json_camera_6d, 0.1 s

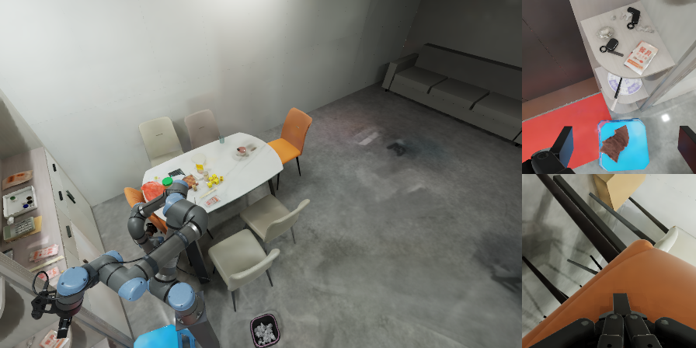R -1034 480 2391, -10 -40 91, -58 -72 -38, 0. L -730 551 927, -47 73 50, -27 -66 70, 88. Camera 1470, 0 -71 -70
{"right": {"position": [-1.034, 0.480, 2.391], "rotation": [-0.805, 0.571, 0.160, -0.585, -0.719, -0.376], "gripper": 0.000}, "left": {"position": [-0.730, 0.551, 0.927], "rotation": [-0.838, -0.192, -0.510, -0.274, -0.661, 0.699], "gripper": 0.088}}

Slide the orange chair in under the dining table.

{"right": {"position": [-1.036, 0.485, 2.389], "rotation": [-0.802, 0.573, 0.168, -0.590, -0.716, -0.374], "gripper": 0.000}, "left": {"position": [-0.730, 0.551, 0.927], "rotation": [-0.838, -0.192, -0.510, -0.274, -0.661, 0.699], "gripper": 0.088}}
